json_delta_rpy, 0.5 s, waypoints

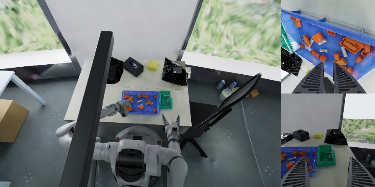R 362 -262 218, 94 -1 -35, 0 -100 1, 119. L 519 83 110, 61 -33 -72, -13 85 -51, 28. Camera -133 -47 1361, 52 3 -86, 7 -100 1

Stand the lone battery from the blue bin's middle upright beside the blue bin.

{"left": {"position": {"x": 41.5, "y": -34.8, "z": -13.3}, "rotation": {"roll": 23.2, "pitch": 7.6, "yaw": -39.8}, "grip": 0.23}}
